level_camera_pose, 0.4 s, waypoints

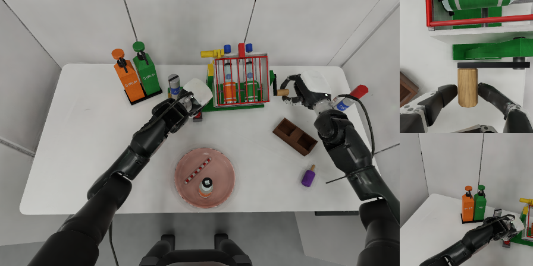R 310 612 424, -28 91 30, -8 -34 94, 21, tips 6 129 182, 7 172 177, 0 118 110, -25 125 117, -49 124 113. L 5 661 372, -15 99 8, 70 5 72, 0, tips 1 145 180, 3 157 179, 10 119 114, 34 124 118, 58 125 113. Camera 717, 3 92 40, 100 -3 0
R578653356472591530492466594021t500500500i500500500m500500500r500500500l500500500 L501665343485599508570505572000t500500500i500500500m500500500r500500500l500500500

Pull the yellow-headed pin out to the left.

R577643355472591531492465593002t500499500i500499500 L501665343485599508569504572000
